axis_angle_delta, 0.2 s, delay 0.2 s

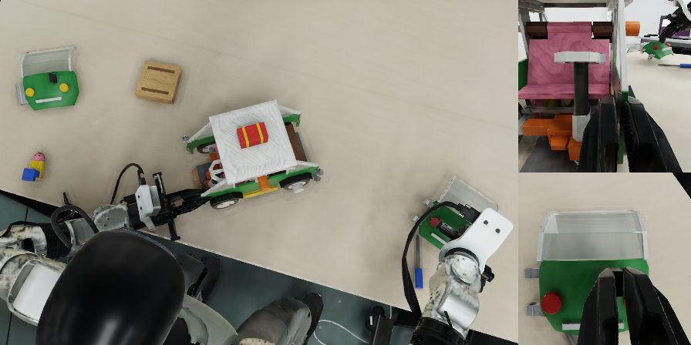R 334 -399 81, 70 -23 -67, -29 -96 2, 8. L 230 44 77, 60 -80 11, -80 -60 0, 6. Camera 55 -128 928, 28 11 -95, 36 -93 0

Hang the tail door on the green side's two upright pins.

right position: -1.5 4.3 1.3; rotation: 0.05 -0.01 1.00 18.4; gripper: 0.0
left position: 0.0 0.0 0.0; gripper: 0.0
